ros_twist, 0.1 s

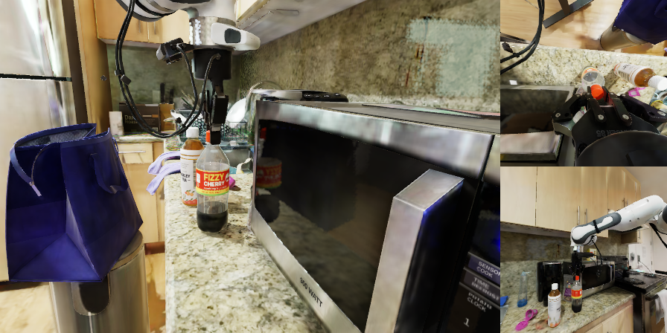R 680 -46 209, 1 -1 -100, 42 91 0, 30. Camera 325 -487 307, 70 66 -27, 69 -72 4

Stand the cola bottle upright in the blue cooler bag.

twist: {linear: {x: -0.033, y: 0.044, z: 0.136}, angular: {x: 0.00, y: -0.01, z: -0.05}}
gripper: {position: 0.000}
